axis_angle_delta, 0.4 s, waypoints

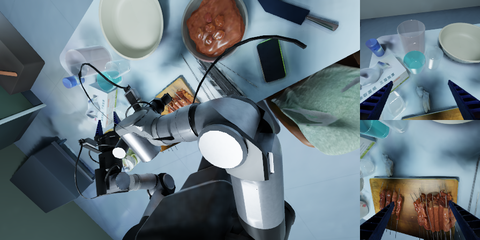R 370 16 183, 20 27 -94, 2 -96 -27, 103. L 443 230 240, 83 -10 -56, -13 -99 -2, 103. Camera 392 -399 787, -19 51 -84, -60 -74 -32

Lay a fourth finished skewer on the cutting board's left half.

done
